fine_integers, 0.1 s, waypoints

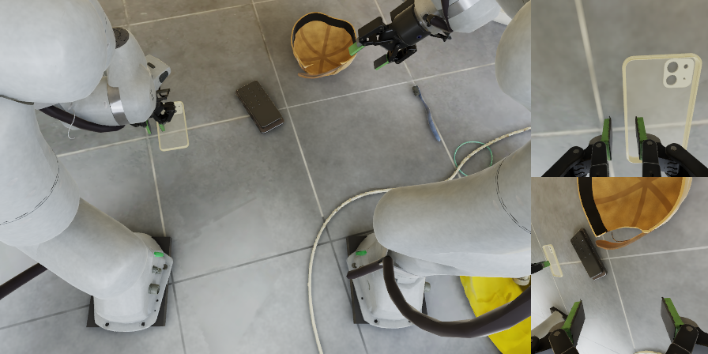R 470 -253 183, -1 57 -82, -1 -82 -57, 87. L 364 284 23, 0 0 -100, 18 -98 0, 30. Camera -118 23 920, 35 -4 -94, -1 -100 4
46955,-25313,18255,-25335,54,116,8733,36392,28432,2320,-31264,-2836,-42,2999

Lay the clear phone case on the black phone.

46959,-25321,18254,-25377,107,8,8760,36785,28435,1716,-31247,-2827,-18,2977
